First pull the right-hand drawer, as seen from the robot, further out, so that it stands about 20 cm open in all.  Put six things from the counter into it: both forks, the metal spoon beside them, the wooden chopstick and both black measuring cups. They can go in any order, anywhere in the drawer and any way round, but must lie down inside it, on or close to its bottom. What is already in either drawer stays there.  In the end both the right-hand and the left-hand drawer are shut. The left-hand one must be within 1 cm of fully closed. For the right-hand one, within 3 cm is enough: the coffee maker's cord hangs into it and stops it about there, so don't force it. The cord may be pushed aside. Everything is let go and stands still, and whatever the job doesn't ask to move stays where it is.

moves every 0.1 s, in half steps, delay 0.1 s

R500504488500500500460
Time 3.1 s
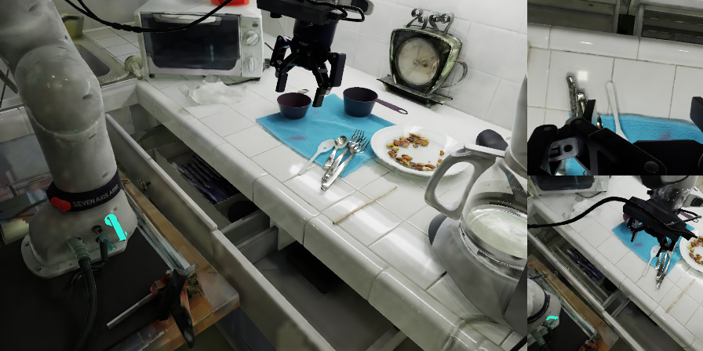C537 R519587417481596481427499569088e423485392

R500510474502502498460
R501522435503504496460
R503534401505504493460
R502546358508504489460
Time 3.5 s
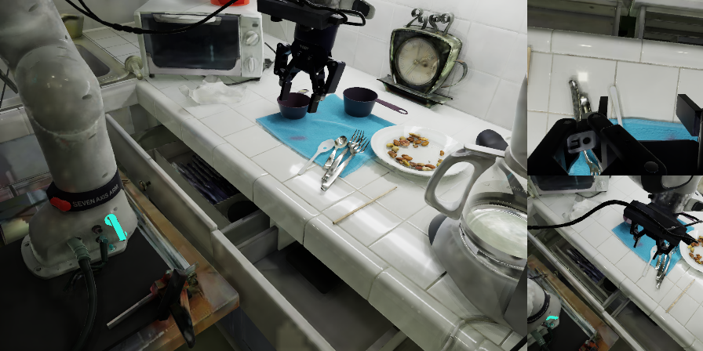C537 R519590411481596482429499570058e423485391

R498554335513504486467
R494556322513506484476
R490556322513506484485
R491556326513504484495
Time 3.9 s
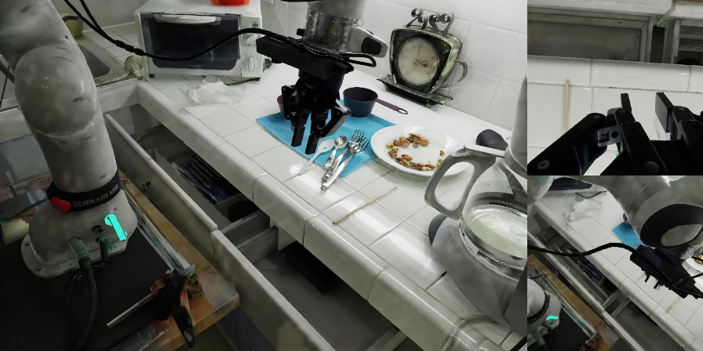C537 R520597389485598487432499573027e421485387

R492556330513504484500
R496568343511504484500
R499578352511504484500
R503610389509504485500
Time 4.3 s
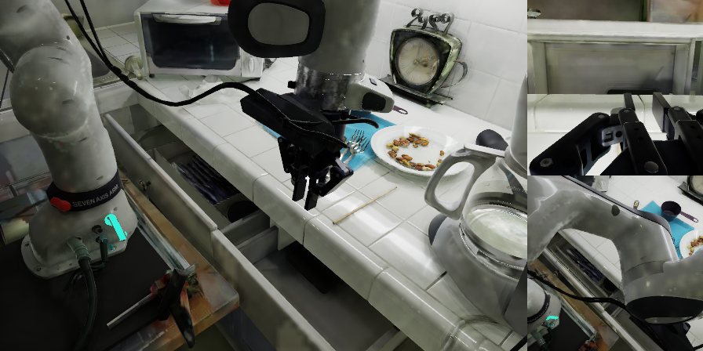C537 R519607359493600495435500576024e422485384

R503636421508506487500
R505654456506504491500
R504660476503504494500
R499646480
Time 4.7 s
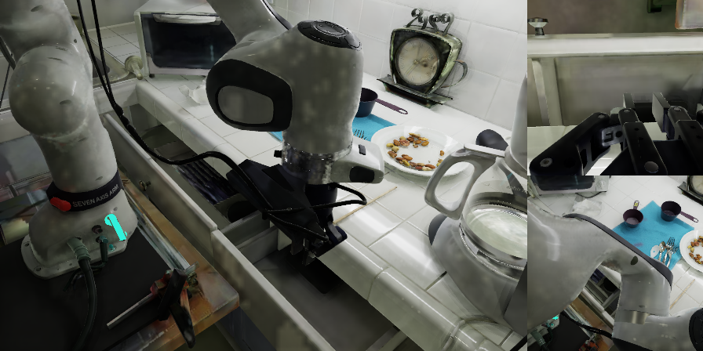C537 R519627352500600502439498579024e435487386

R494628475494498501500
R478588462494496501500
R462556451494496501500
R449524441
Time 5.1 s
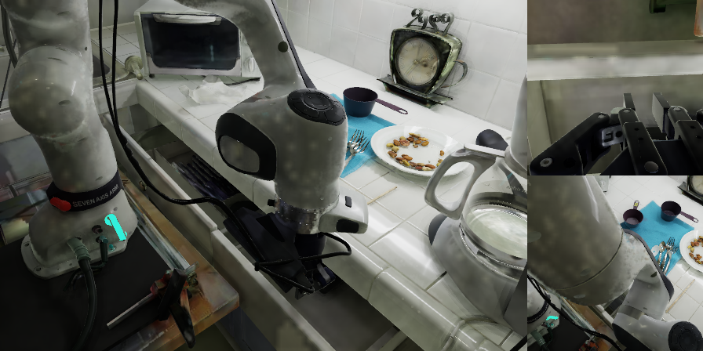C537 R515643348498600500438499579024e451491392

R443504440
R437498443
R427496439
R429494443
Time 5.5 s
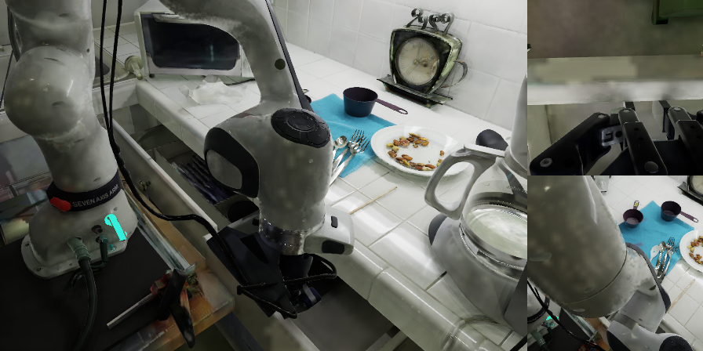C537 R509645341497600499438499579024e453492390

R434494448
R446494458
R457492466
R469492479
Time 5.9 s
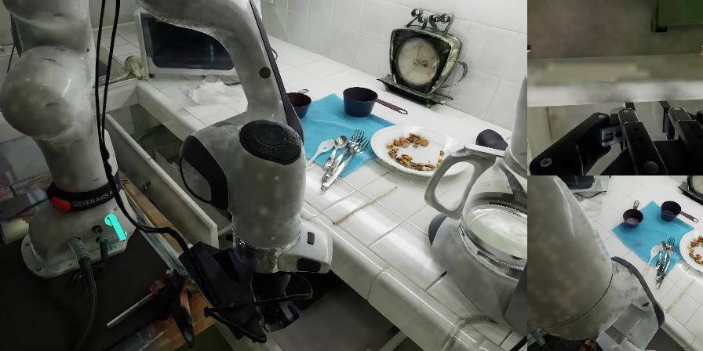C537 R502645335498600500439499579024e450491387

R480492486
R486492489
R487492492
R487492492
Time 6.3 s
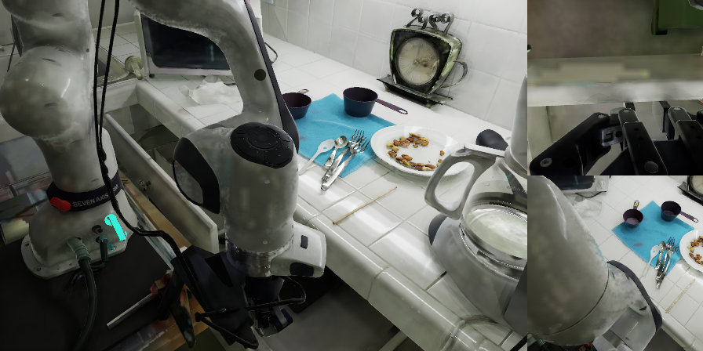C537 R501645334498600500439499579024e450491387

R487492492
R487492492
R487492492
R489494492
R489494494
R493496495
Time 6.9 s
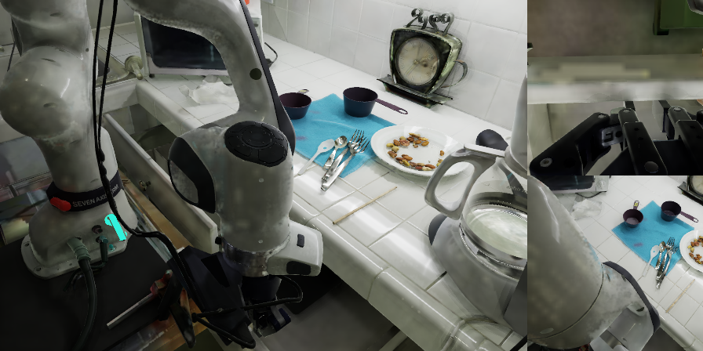C537 R499644334499600500438500578024e448491386

R496498497
hold
hold
R507490505
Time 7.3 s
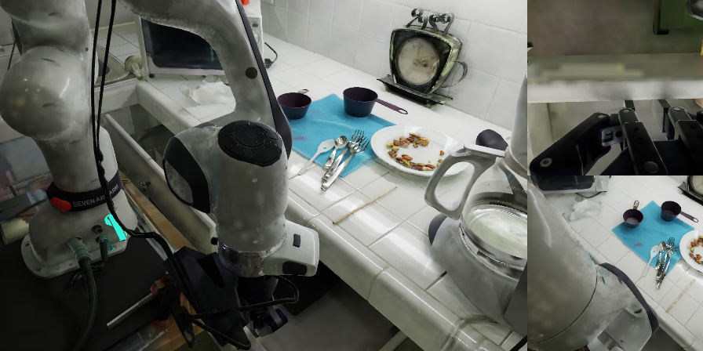C537 R499644334500600500438500578024e447490386

R512480510
R532448524
R550418541
R572382565504508499500
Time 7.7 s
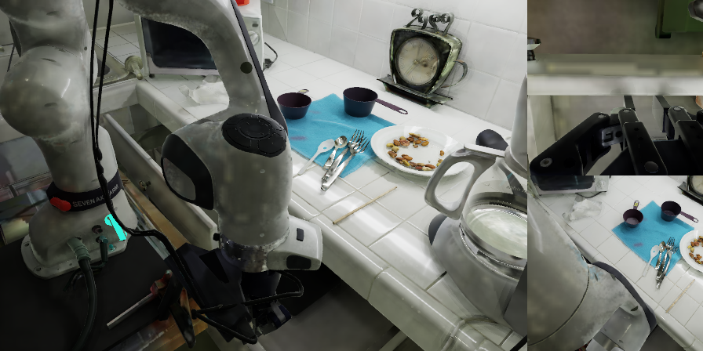C537 R501640334498600497436501577024e441489385

R592352581507510497500
R604342593507510497500
R609344602505510497500
R618374619502510500500
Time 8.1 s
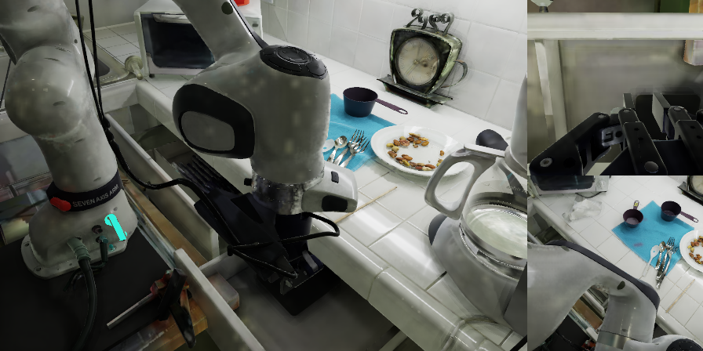C537 R514619344501600500437501578024e426486382

R621404634501508504500
R623442645499508506500
R626470651499508508500
R617496637498508510500
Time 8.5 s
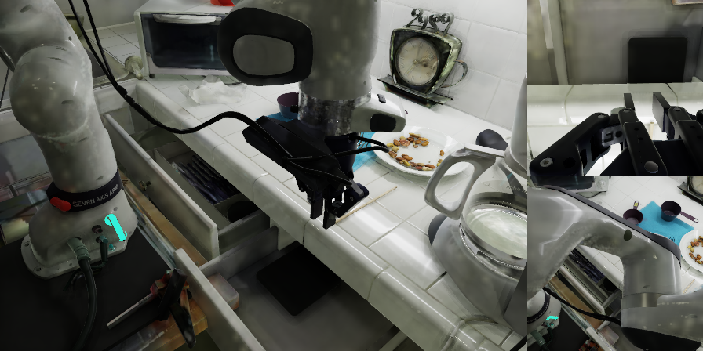C537 R530605363504600501438502578024e425486384

R607512624498508510500
R584538593498508510500
R565558572498508510500
R545560548499508508500
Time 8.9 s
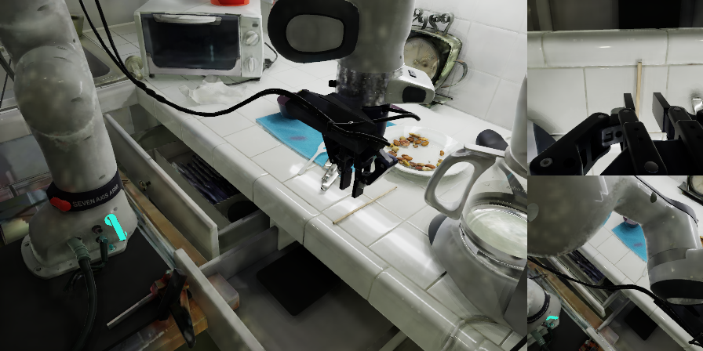C537 R542608377502600501438501579024e435486390

R535554534499508506500
R528534529499506504500
R523518530
R523508532
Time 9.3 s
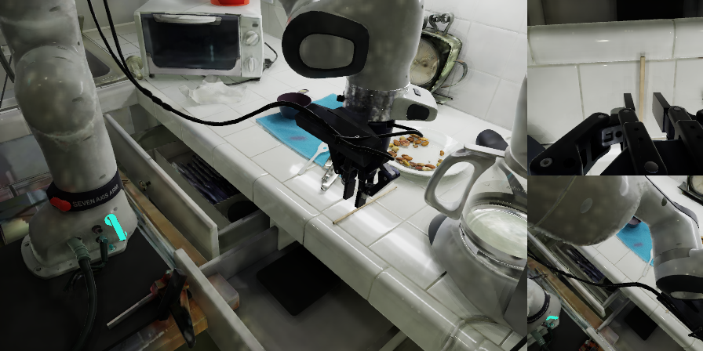C537 R543614377500600499440501580024e442488394

R521506532
R521506532
R519506534
R519506534
R519506534
R519508534
R519508534
R518508527
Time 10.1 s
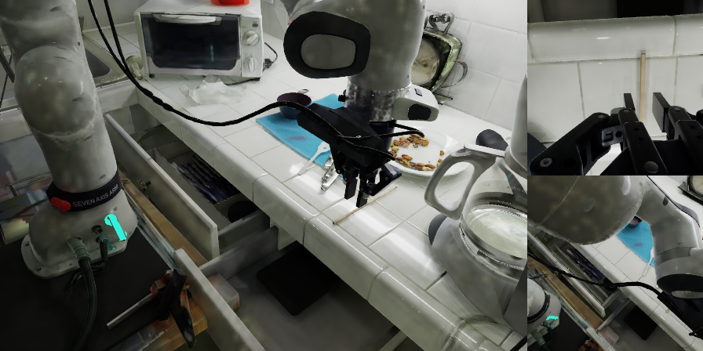C537 R544614378500600500440500580024e442488394

R514508523
R513506520
R513506520
R513506520
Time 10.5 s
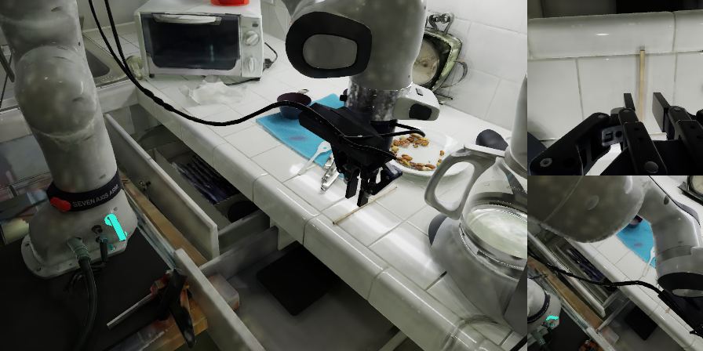C537 R544614378500600500440501580024e443488395

R512506522
R510506522
R510506522
R510506522
R510506522
R510506522
R511506518
R508504512
R503502505
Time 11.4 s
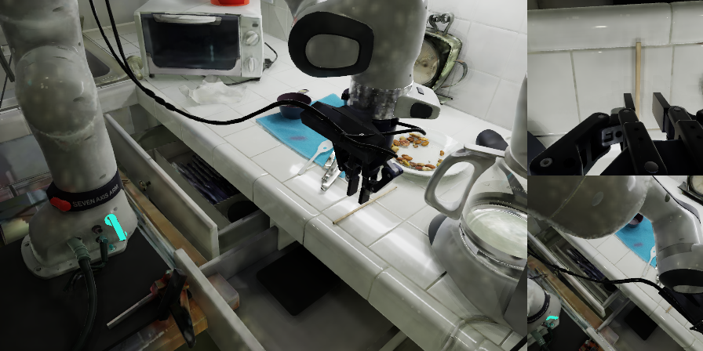C537 R546614381500600500440500580024e444488395

hold
hold
hold
hold
R498508500
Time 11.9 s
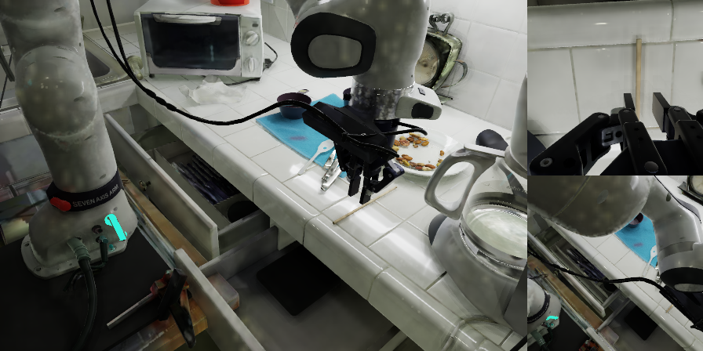C537 R546615381500600500441500580024e445489396

R498516502500498500500
R498530502
R500542502
R500542500
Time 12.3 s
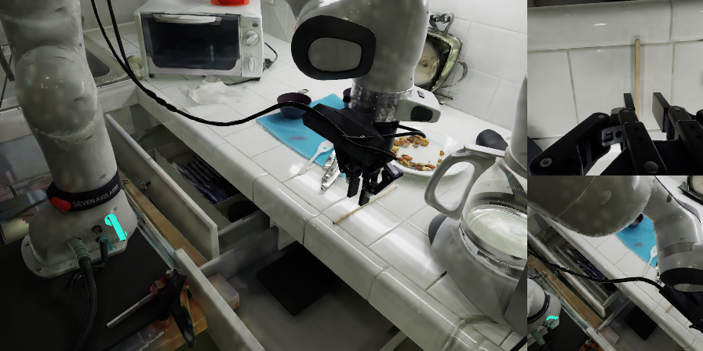C537 R546617381499600500442500581024e446489397

R500538498500494498500
R498530498500492498500
R499522496500494498500
R499516496500494498500
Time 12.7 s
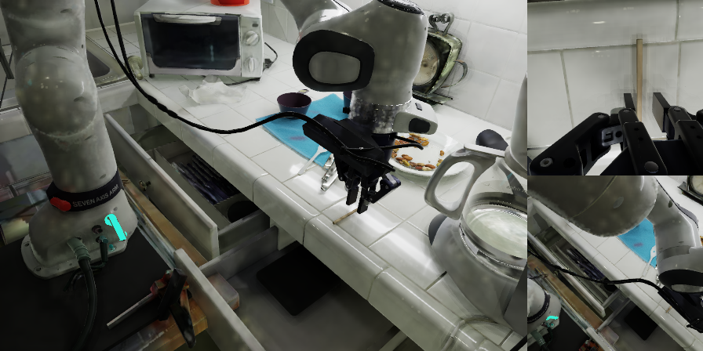C537 R546622382498600499442500581024e449491398

R499512496501494496500
R498510498501494496475
R498510498503494496475
R498510498503494496478
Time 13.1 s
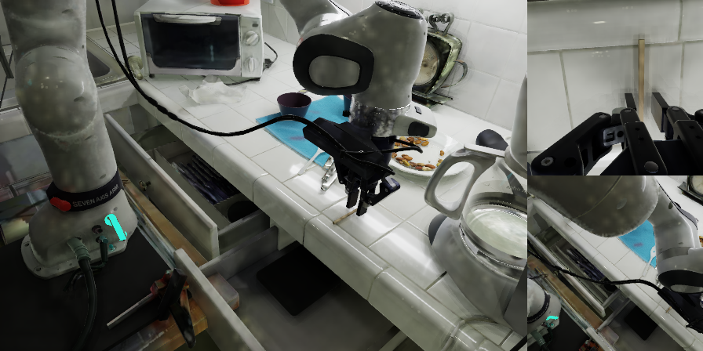C537 R546622382498600499442500581017e450491399

R497508495501494496487
R497508495500494498500
R497508495500494498500
R497508495500494498500
R497508495500494498496
R497498495500494498496
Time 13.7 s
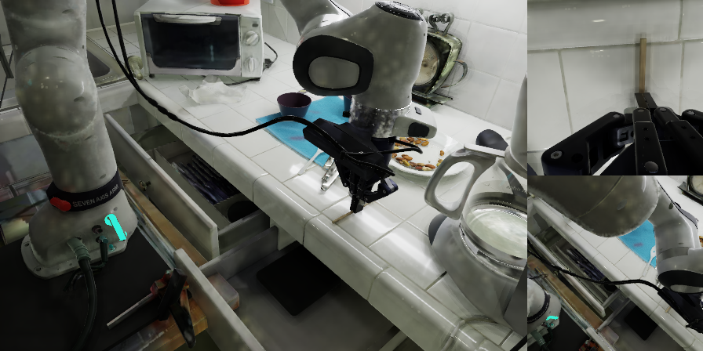C537 R546623382499600500441499581004e450491399

R497488495
R497466495
R497444495
R495426495
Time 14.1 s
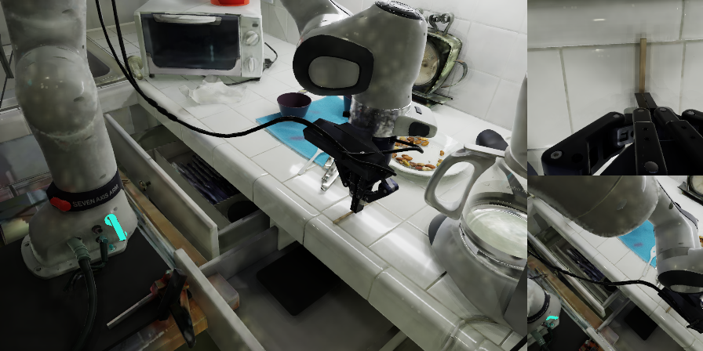C537 R547621382499600500440500580004e449490398

R493414495
R489424494
R487440492
R485462491
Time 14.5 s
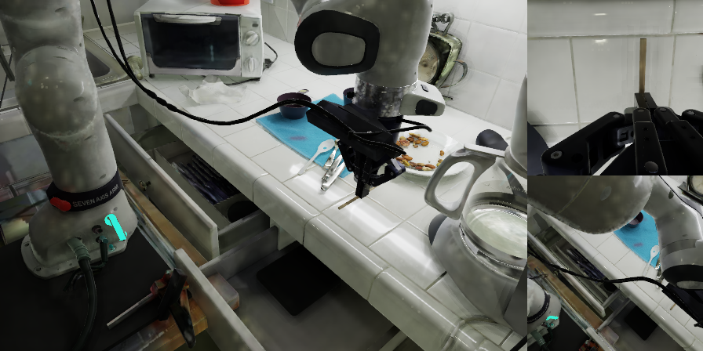C537 R548612382501600501438500579004e445489396

R486476489
R488484490
R488488490
R488488490
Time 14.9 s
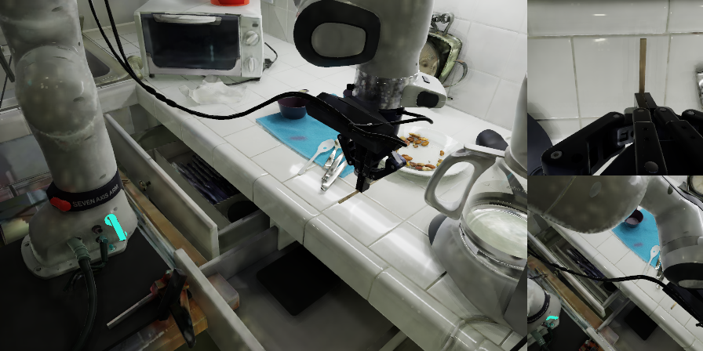C537 R547611382501600501438500579004e443488395

R488488490
R488488490
R488488490
R491488492
R495488495
R496492497
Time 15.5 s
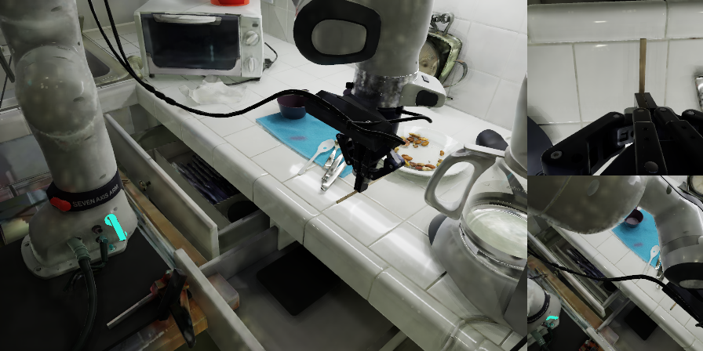C537 R546610381499600500439500579004e442488395

R498496500
hold
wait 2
R491498490500506500496
R483498481500512500496
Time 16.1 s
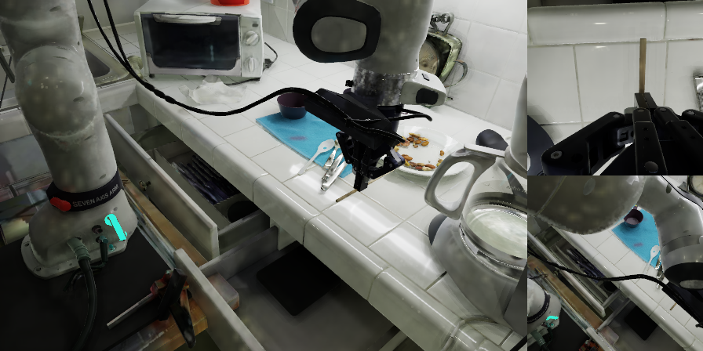C537 R546609381499600500440500580004e441488394

R459494453500528500496
R437494430502540498496
R409490403502558498496
R390486386503570496496
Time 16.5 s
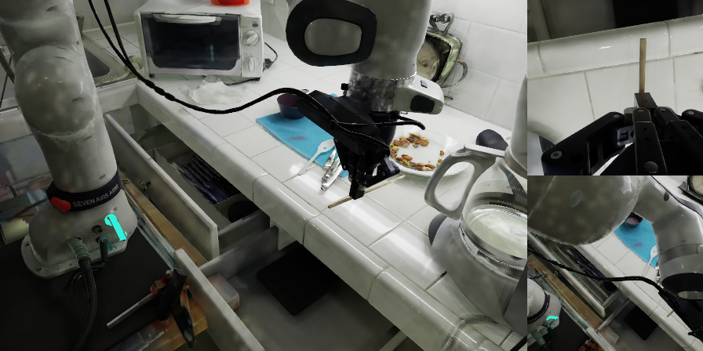C537 R540609371498600498456501590004e437487391

R380484382505576497496
R377482386505576495496
R389492402505574495496
R401502414505572495496
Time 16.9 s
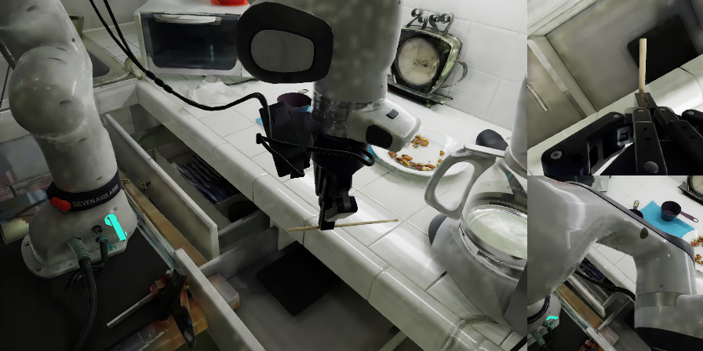C537 R523607350498600498494502600004e425486384

R425534441503552496496
R446562458503534496496
R475584482501516496496
R491596492498508498496
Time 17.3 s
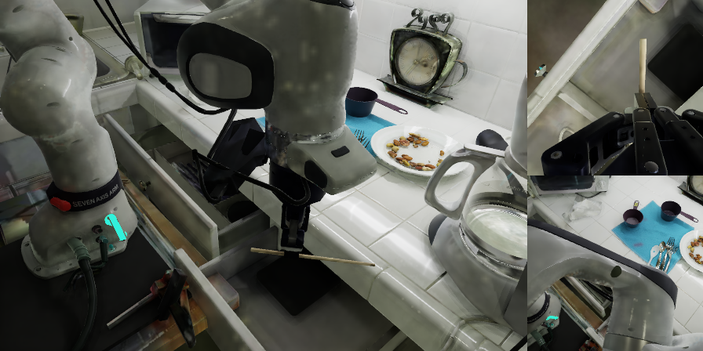C537 R512611341499600501517499599004e420486382

R504606501
R512614500
R514630498
R514642492
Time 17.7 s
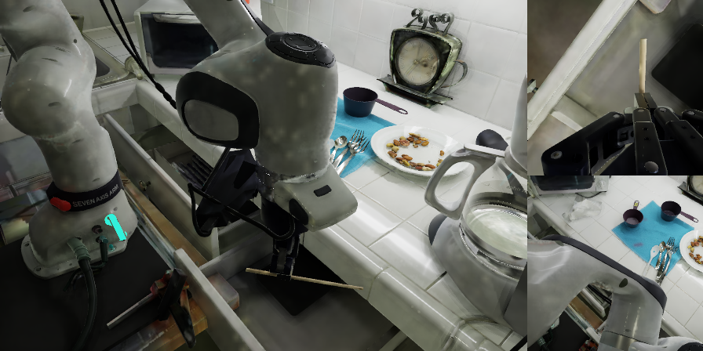C537 R512625343500600503520497598004e431487384

R518648487494490501496
R521648483491484503496
R543632483491454503496
R564618480492426501496
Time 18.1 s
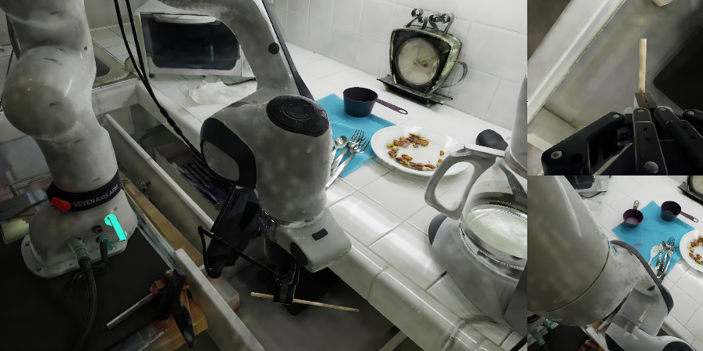C537 R514644345500600503513497599004e452492389

R575600478494414499496
R575588478496414499496
R556580479496440497496
R540576482498464498496
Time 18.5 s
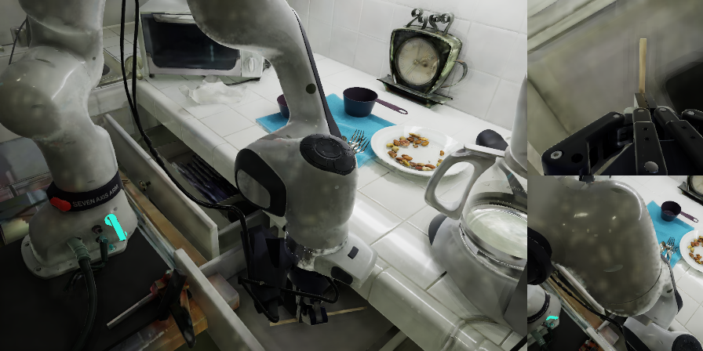C537 R523656345498600501473499596004e467501388

R523566484498482498496
R515556486498490498496
R512540488499494496496
R510528490
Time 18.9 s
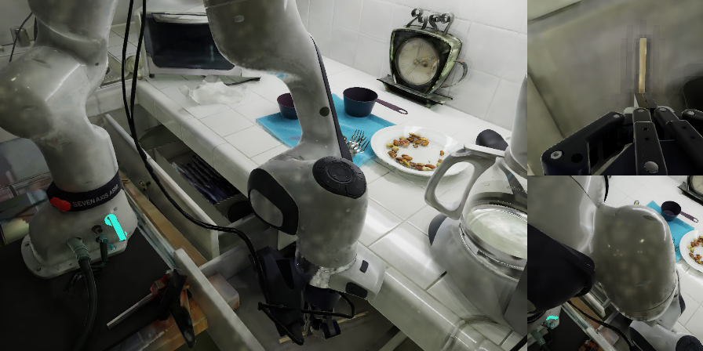C537 R525663344498600501466499594004e473506387

R508518489499498496516
R508514491499498496516
R506512491499498496515
R505514493499498496506
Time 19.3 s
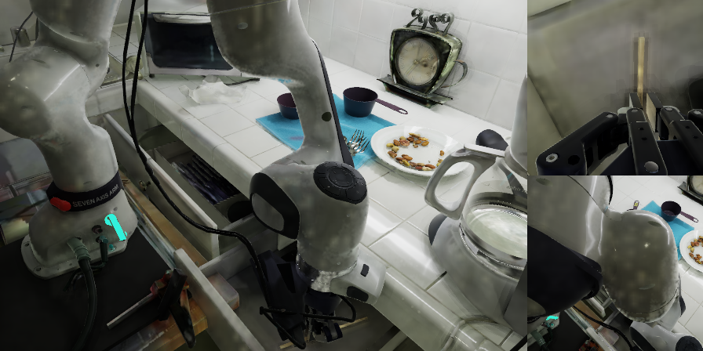C537 R525664344498600501466499594020e474507386

R503514492
R503514492
R504514490
R504514490
R504514490
R503514492
R503514492
R503512492
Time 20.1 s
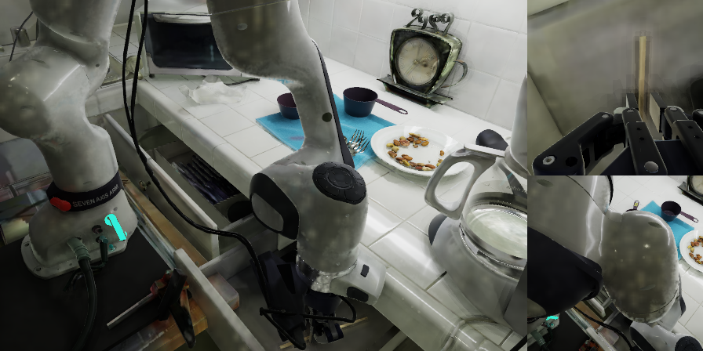C537 R526664344499600501466499594019e474507386

R503510494
R503510494
R503510494
R503510494
R503510494
R503508494
R503508496
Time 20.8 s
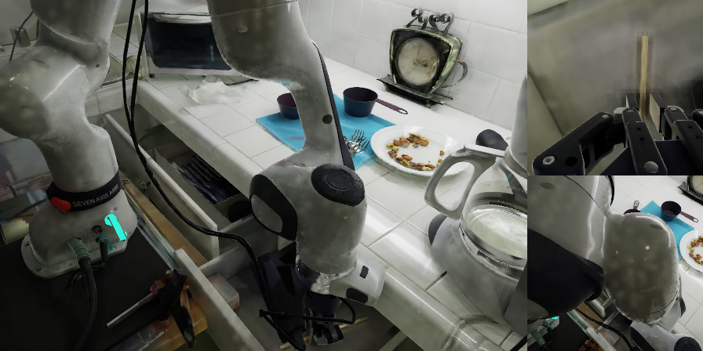C537 R526665343500600500466500594019e474508385

R501506496
R502504498
hold
hold
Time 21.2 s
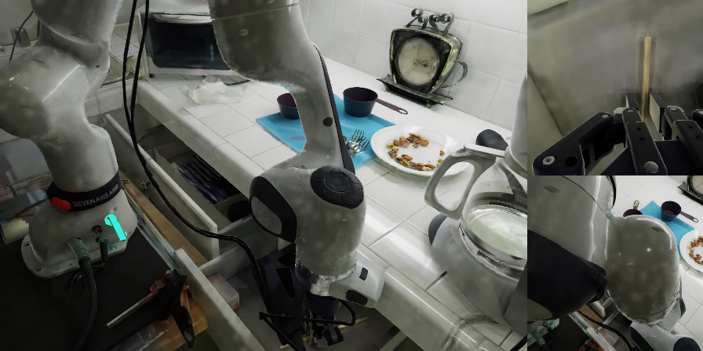C537 R526665343500600500465500594019e474507385

R500488500
R498474500
R494434501
R487394504
R476356510
R464332522
R457340529504504503500
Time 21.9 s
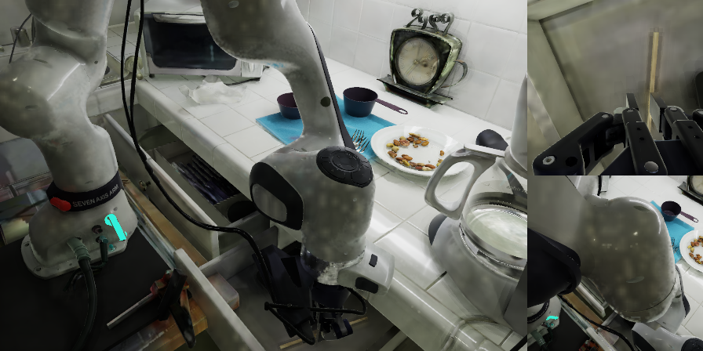C537 R528654340501600498464502593019e468502387

R452358534506504503500
R454392535506504503500
R458418531506502503500
R465414527504494503500
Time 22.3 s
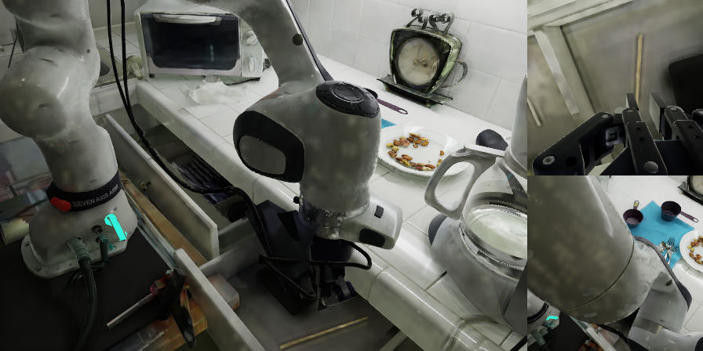C537 R525632341501600499463502593019e448491388

R472402524504486503500
R479382537504476503510
R487368553504470503510
R499384591502466502508
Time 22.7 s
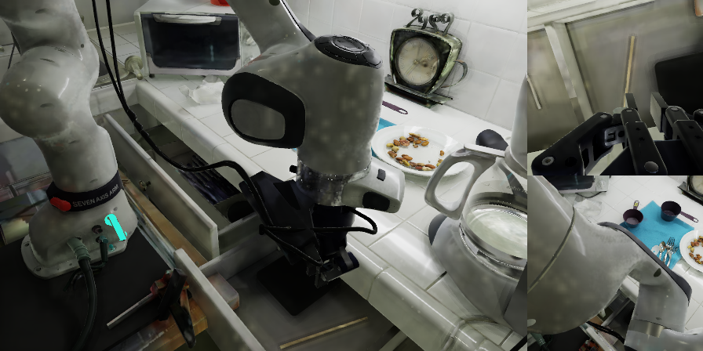C537 R524618344500600499452501588029e436487386

R507408623502464502500
R516446659502462502500
R520474678499460504500
R519492684497460506500
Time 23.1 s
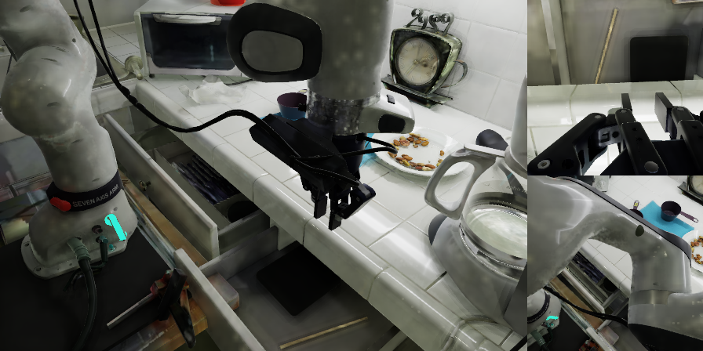C537 R530605364502600501435501576029e425485387

R518500682497462506500
R514506659497468506500
R511512636499472506500
R508534595499482506500
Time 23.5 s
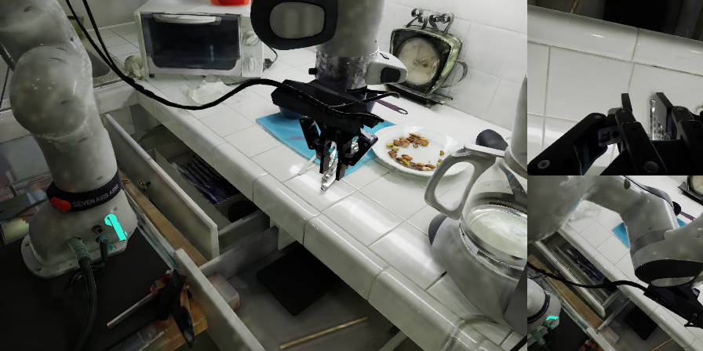C537 R534605391502600500420501560029e427485390

R508552562499490506500
R507556532
R504552513
R503534505
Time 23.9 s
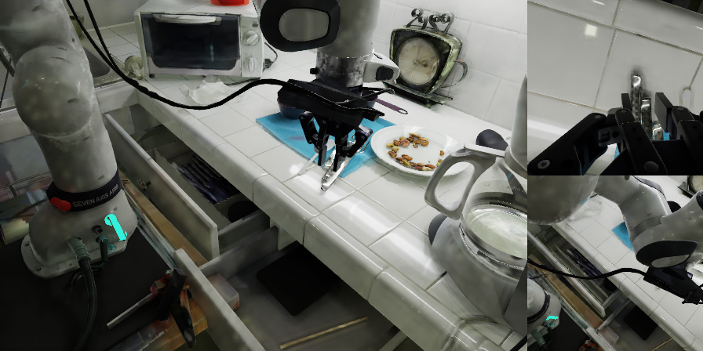C537 R535611398500600500417500556029e431485392

R501518504
R499506504
R499502504
R499500504
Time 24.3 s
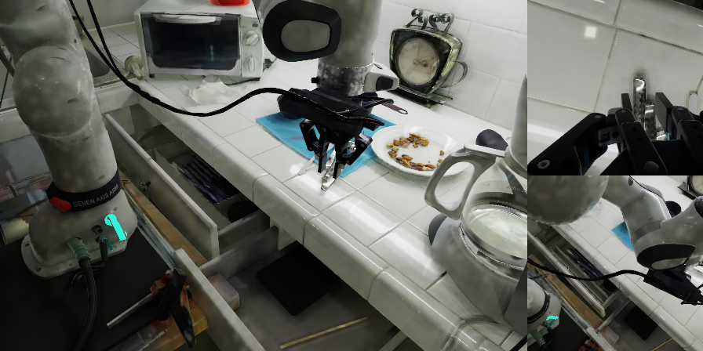C537 R535614398500600500417500556029e434486394

R499502504
R497502504
R497502504
R497502504
R497502504
R497502504
R497502504
R497502504
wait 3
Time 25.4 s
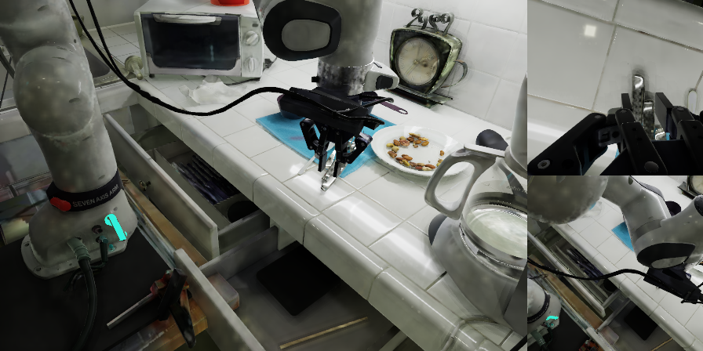C537 R535614399500600500417500556029e434486394

hold
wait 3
R498512500
R498524500
R498538500
